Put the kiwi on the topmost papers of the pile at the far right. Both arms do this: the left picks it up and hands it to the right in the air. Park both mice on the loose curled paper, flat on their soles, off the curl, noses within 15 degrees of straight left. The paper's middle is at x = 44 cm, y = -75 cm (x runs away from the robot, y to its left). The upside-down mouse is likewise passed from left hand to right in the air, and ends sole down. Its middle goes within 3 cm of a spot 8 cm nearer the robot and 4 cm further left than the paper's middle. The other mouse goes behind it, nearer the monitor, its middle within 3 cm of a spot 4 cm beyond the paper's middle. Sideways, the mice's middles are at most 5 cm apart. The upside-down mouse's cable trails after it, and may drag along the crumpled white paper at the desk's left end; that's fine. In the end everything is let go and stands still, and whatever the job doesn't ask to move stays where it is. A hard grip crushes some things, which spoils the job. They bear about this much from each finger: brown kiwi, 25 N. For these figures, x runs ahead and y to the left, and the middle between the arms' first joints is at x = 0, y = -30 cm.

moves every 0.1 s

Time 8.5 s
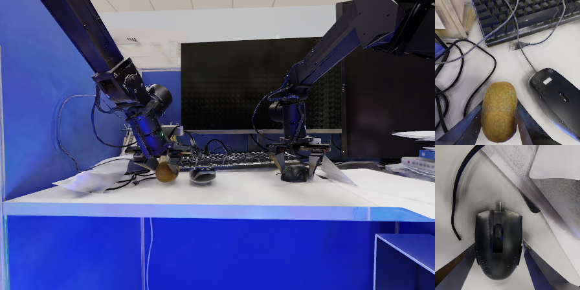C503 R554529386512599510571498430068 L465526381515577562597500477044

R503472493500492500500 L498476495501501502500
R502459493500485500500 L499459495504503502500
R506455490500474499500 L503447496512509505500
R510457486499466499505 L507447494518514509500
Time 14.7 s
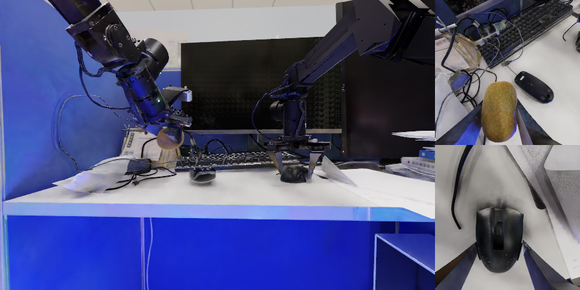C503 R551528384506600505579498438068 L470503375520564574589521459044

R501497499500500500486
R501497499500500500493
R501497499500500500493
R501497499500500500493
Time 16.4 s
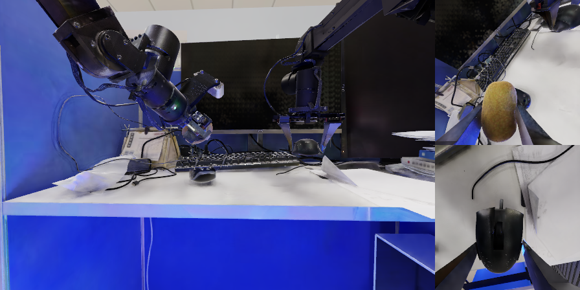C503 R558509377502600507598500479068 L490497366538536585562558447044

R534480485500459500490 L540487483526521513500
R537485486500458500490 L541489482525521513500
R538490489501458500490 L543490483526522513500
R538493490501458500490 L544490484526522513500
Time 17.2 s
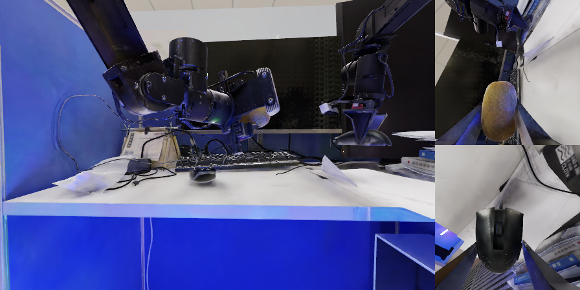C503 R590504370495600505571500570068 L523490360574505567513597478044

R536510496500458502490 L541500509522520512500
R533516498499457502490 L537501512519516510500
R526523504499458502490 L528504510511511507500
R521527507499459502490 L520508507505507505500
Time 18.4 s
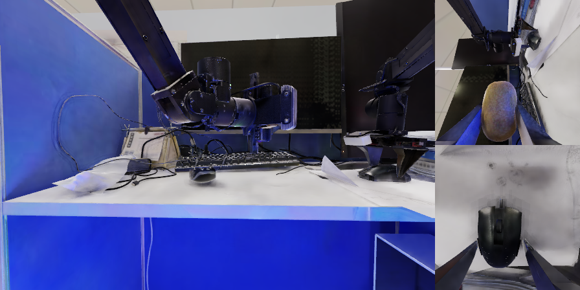C503 R608525377491600499498501600073 L537489366585502552499600499044

R496493496500500502514 L501505498
R495485492 L501505498
R490465486501501505500 L501505498
R484451480501503509500 L501505498
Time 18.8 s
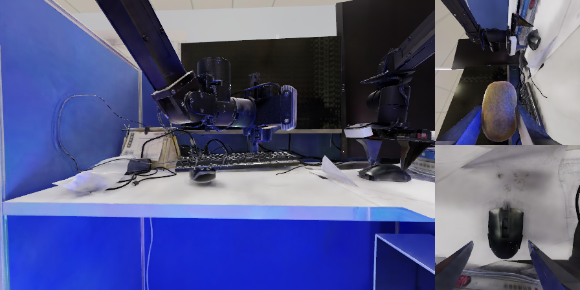C503 R607521375490599500498500600087 L537489366585502552499600499044

R471445476502506515500 L501504498
R461446475502508519500 L500503499
R450449479503509522493 L500502499
R445452481503509523493 L500502499
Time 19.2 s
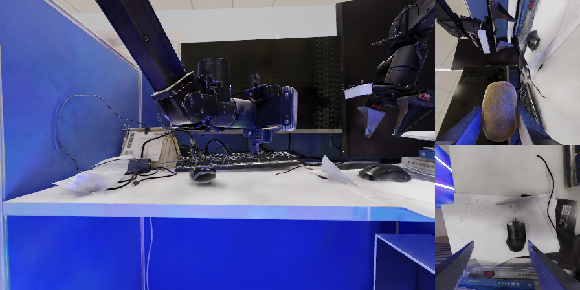C503 R594498366468595506509497600083 L537489366586502552499600498044

R440455484503509523495 L500502499
R438456485503509524500 L500502499
R437458487503510524500 L500502500
R437459489504510523500
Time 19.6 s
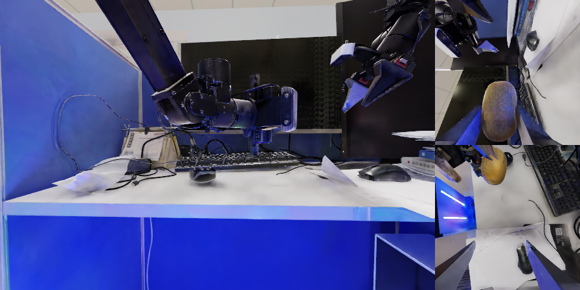C503 R572483359445583514520497598080 L537490366586502552498600498044

R438469493504510522500
R440477497503509522500
R453491504502507517500
R462499507502506514500
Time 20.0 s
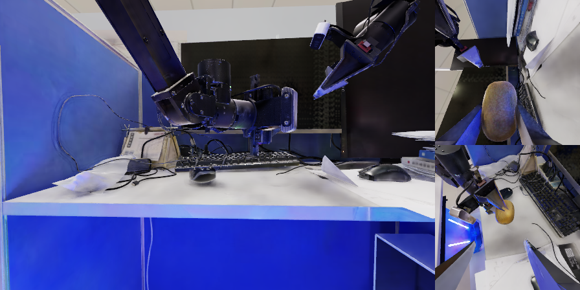C503 R552478357431569521530501595080 L537490366586502551498600498044

R477503507502504509500
R486500506502502506500
R493497504501500504500
R495496501
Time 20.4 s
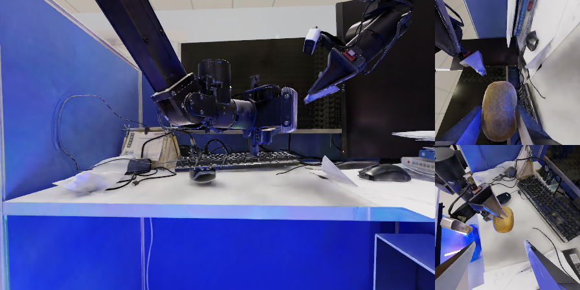C503 R548479359429566525533500594080 L537490366586503551498600498044

R496496500
R496497500
R496497499
R496497499
R496497499
R496497499
R496497499
R497498500
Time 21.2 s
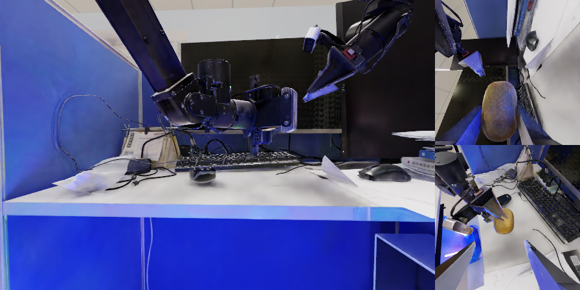C503 R547478358428565524532501595080 L537490366586503551498600498044

R498499500
hold
hold
R496503501
R493506503
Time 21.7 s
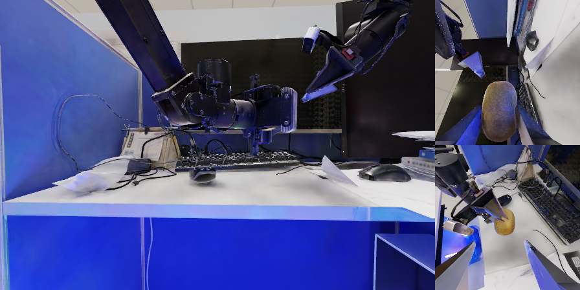C503 R546479358427564524532501595080 L537490366586502552498600498044

R486514507
R481520510
R479523512
R480523513
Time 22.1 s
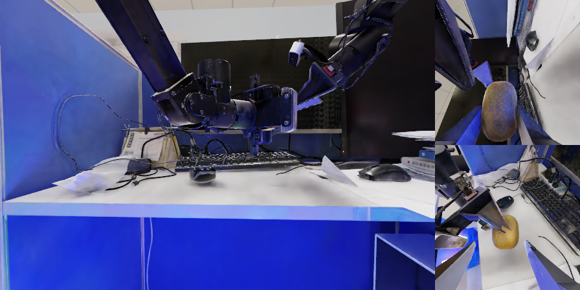C503 R538486360426563522531503595080 L537490366586502552498600498044

R484519511
R487515510
R493510508501502498495
R497507506501502498495
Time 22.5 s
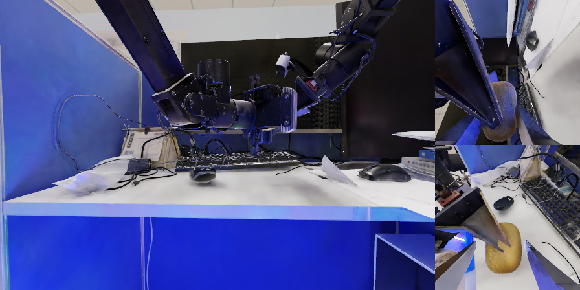C503 R533491363426564523531502595077 L537490366586502552498600498044

R500504504501502498490
R501503503501501498490
R502502502500501499490
R502502502500501499490
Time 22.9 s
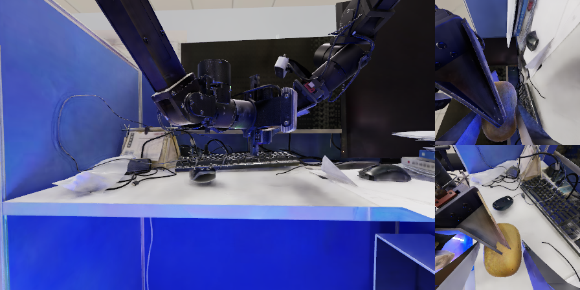C503 R533491363427564523532502595065 L537490366586502551498600498044

R502501502501501499490
R501501501500500499490
R500501500500500499490
R500501499500500500490
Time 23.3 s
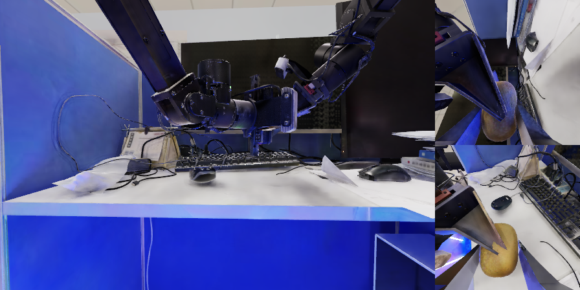C503 R533491364427564525533501594052 L537490366586503551498600498044

R500501499500500500490
R500501499500500500490
R500500499500500499490
R500500499500499499495
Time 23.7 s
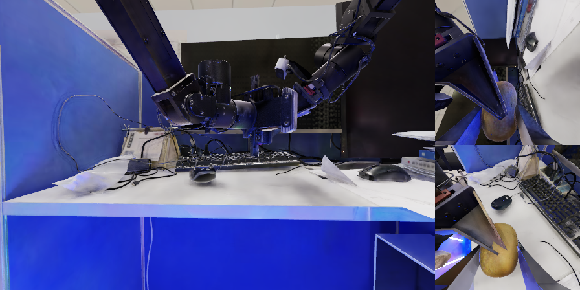C503 R533492364427564525533501594049 L537490366586503551498600498044

R500500499500499499495 L499499500501499500540
R499500499500500500495 L499499500501499500540
R499500500500500500505 L498501498500500500531
R500498502 L497503496499501501511
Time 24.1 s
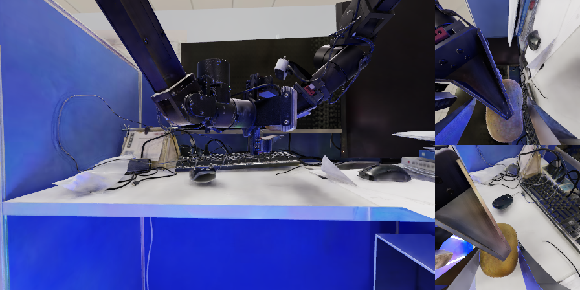C503 R533492363427565523533503594050 L537489366586501552499600499086

R505494501 L487503491497500501500
R510491500 L478503487496500501500
R526484496502503500500 L472502485488497499500
R541477493502507500500 L470502484480494498500
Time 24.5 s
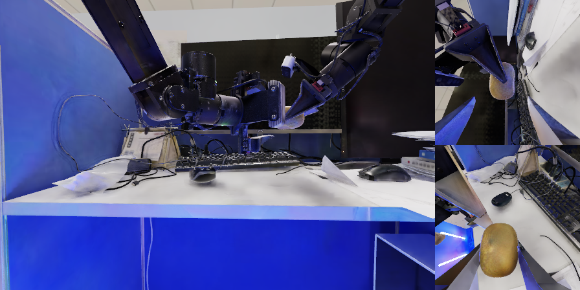C503 R537491362428566524534504594050 L530489362585504553500600494087

R556473490503513501500 L472504487470491497500
R564475488502516501500 L475508490463489496500
R570480489502519501500 L476513492459488496500
R572484489501520501500 L476515492458488496500
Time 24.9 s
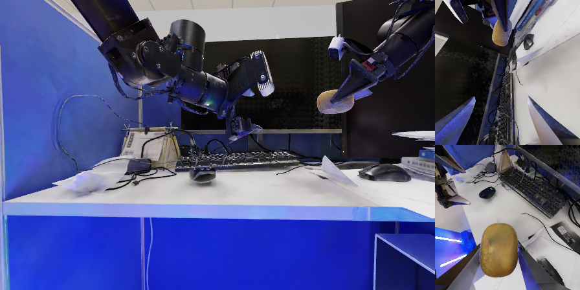C503 R562483360436565540555502584050 L520487358578519560511590458087

R573487490501520501500 L475515494459485496500
R573488491502519501500 L474514495460483496500
R573488492503519500500 L474512496461480496500
R574490493502520500500 L474513495462479497500
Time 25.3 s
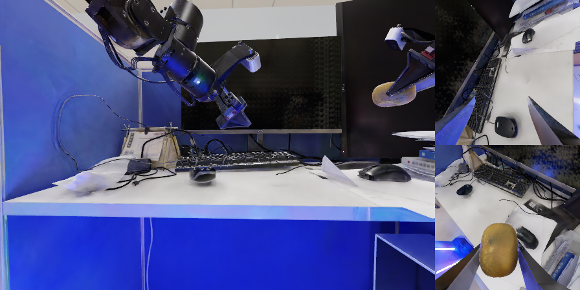C503 R592479357450565557576502565050 L511488357567541562530561427087

R575492494502520500500 L473513496463477497500
R575493495502520500500 L473513496464476497500
R576494496501521501500 L472512496466474497500
R577496497501521500500 L472512495467472498500
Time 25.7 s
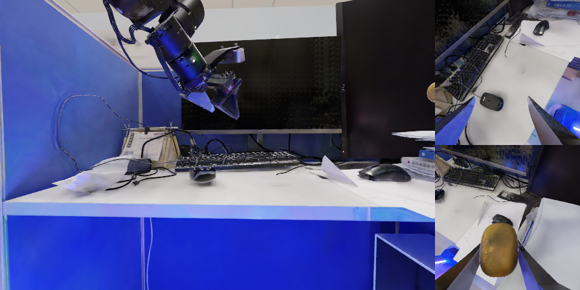C503 R625477356470565570592502538050 L501488358550564559561522424087

R577500498501522500500 L472515496469470499500
R577503499501522499500 L472518496470469500500
R568511500501520498500 L473521497471467501500
R559518501501518498500 L474521498472466502500
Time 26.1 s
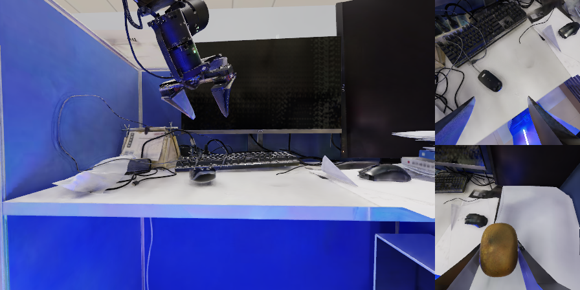C503 R649481355487565575599503515050 L494490359534578552584500446087

R540524502501513498500 L479525500475465503500
R526526502501509498500 L482527500477464504500
R514522502501504498500 L488528501480463505500
R509518501501502497500 L491527500481463506500
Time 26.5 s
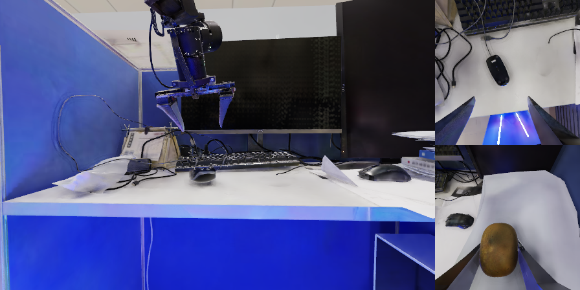C503 R659493356495566575600504503050 L490497363510591540600491495087

R506511501501501497500 L495526499483467507500
R506507501501501497500 L496526497485471507500
R506502501502501497539 L495522495488479507500
R505502500501501497539 L495518494491486506500
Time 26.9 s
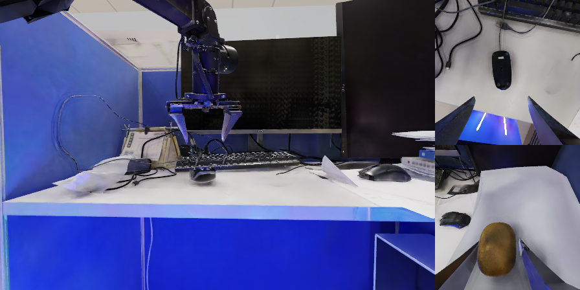C503 R659496356496565576600503503071 L491504366496596528596496528087

R504500500501501498526 L494512493493493505500
R504499500500501498507 L494508492495497504500
R503498500 L493506492496499504500
R503498500 L494505493497500504500
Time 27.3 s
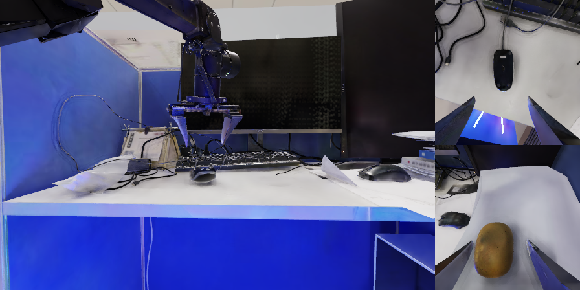C503 R660497356496565576600503503087 L491506366493596526594498533087

R503499499 L494505493497500504500
R504499499 L494504493497500503500
R503498500 L495504493497501503500
R503498500 L495502493497501503500
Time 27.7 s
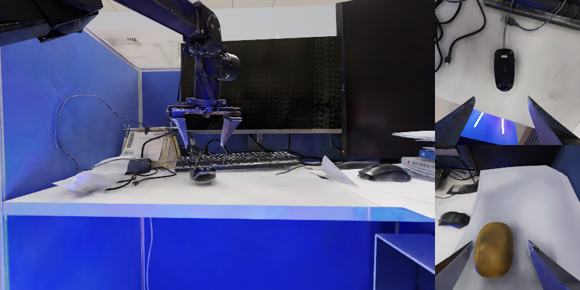C503 R659497356496565576600503503087 L491507366493597525594499533087

R504498499 L496501494497501503500
R504498499 L495501494497500503500
R503498500 L494504492496500503500
R503498500 L494506492496501503500
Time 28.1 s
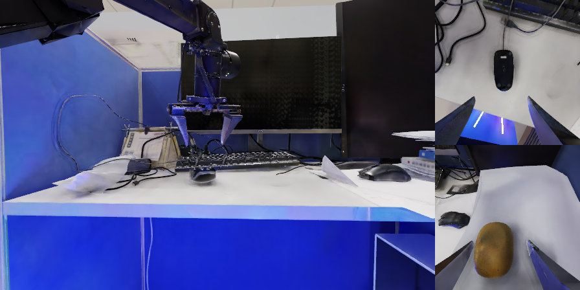C503 R659497356496565576600503503087 L491506366493596525594498533087

R504498500 L495505492497501503500
R504498499 L496502494497501502500
R504498500 L496500494498500502500
R503498500 L495501493497500503500
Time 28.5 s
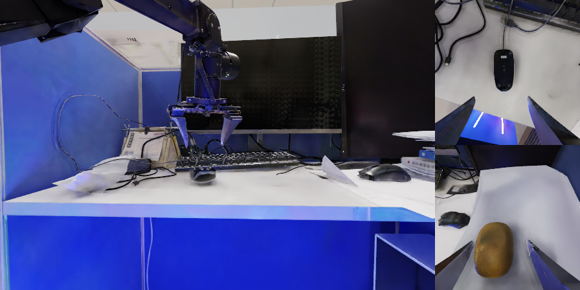C503 R659497356496565576600503503087 L491506366493596526594498533087

R504498500 L495503493497501503500
R504498500 L495503493497501503500
R504498500 L495504493497501503500
R504498500 L495501493497500503500
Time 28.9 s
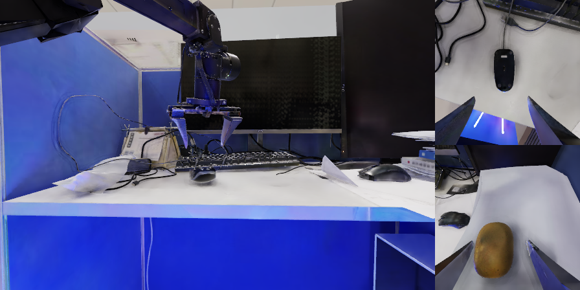C503 R660497356496565576600503503087 L491507366493596525594498533087

R503498500 L495501493497500503500
R503496497 L495507494497500503500
R502493494 L496515495496501503500
R501483487 L497524499497500503500
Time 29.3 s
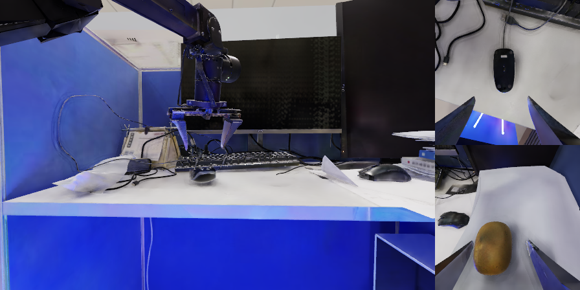C503 R660495355497565576600502502087 L491509367493597525594499533087

R500476482 L498531502497500502500
R498469480 L497536503497500502500
R495466481 L496539504497500502500
R493465484 L495535502497500502500
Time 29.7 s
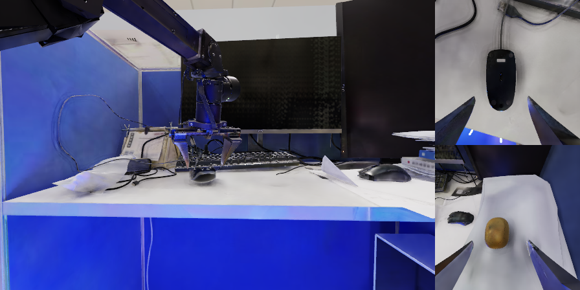C503 R661484349499565576600501501087 L491521370492597525594499535087

R491466486 L495530501497501502500
R492474490 L496521498497501502500
R493481493 L496516496497501502500
R495490496 L496511494497501503492
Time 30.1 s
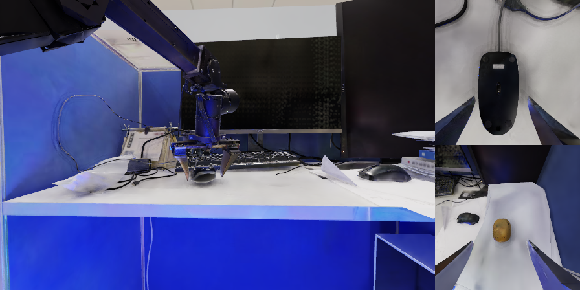C503 R659475345498565576600501501087 L490527371492596526594498535086

R497495497 L495508494497501503492
R498497498 L495506493496501503484
R498497499 L495506493496501503484
R498497499 L494506492496501503484
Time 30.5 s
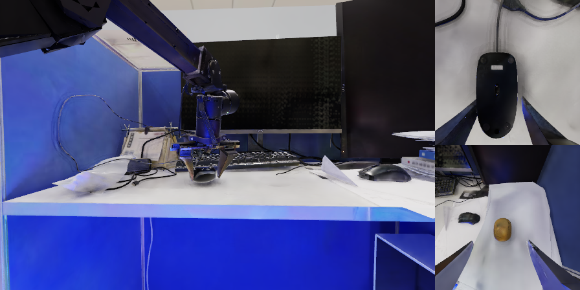C503 R659475345498565576600501501087 L491527372493596526594498535067

R498497499 L494506492496501503484
R498497499 L495505492496501503484
R498497499 L495504493497501503484
R498497500 L495504493497501503492
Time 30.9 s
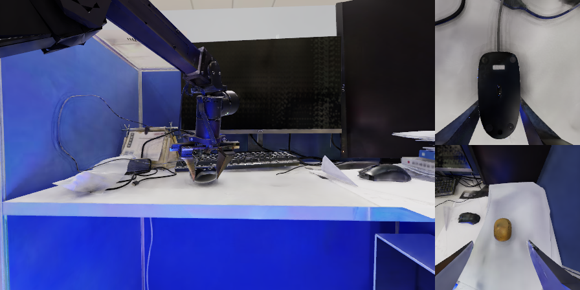C503 R659475345498565576600501501087 L491527372492596526594498535059

R499497500 L495504493497501503492
R499497500 L495504493497501503492
R498498499 L495505493497501503490
R498499499 L495505493497501503490
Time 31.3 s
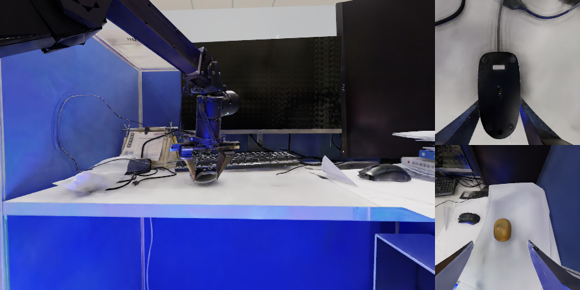C503 R659474345498565576600501501087 L491527372492596526594498535059

R498499499 L495504493497501502490
R498498499 L495504493496501502490
R498498499 L495504493496500502490
L495504493496500502490
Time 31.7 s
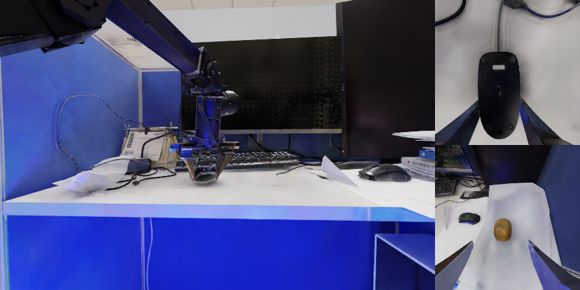C503 R659474345498565576600501501087 L490527371492596525594499535059

L496504494497500502490
L497504494497501502490
L497504494497501502490
L497504494497500502490
L496504494497500502490
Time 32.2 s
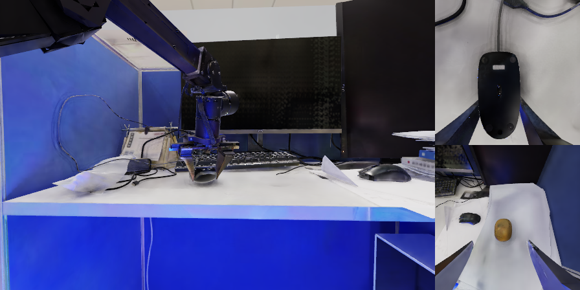C503 R658474345498565576600501502087 L490527371492596525594499535059

L496504494497500502490
L497504494497501502490
L497504494497501502490
L496504494497500502490
L496504494497500502490
R496499500500499502500 L496499493497500502490
R491499501500499504500 L495495492497501502490
R476496501499499510500 L494483489498501499490
